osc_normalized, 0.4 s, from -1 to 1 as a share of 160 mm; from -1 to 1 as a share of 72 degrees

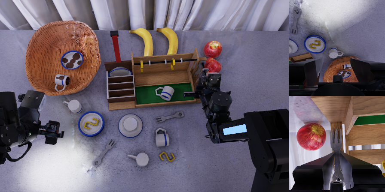R 521 -247 76, 94 -2 -33, 4 100 6, 10. L 341 289 200, 35 -2 -94, 22 97 7, 62. Camera 156 18 804, 40 -5 -92, -9 -100 1

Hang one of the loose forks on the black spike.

[0.165, 0.005, -0.006, 0.000, 0.000, 0.000, 1.00, 0.000, 0.000, 0.000, 0.000, 0.000, 0.000, -0.49]
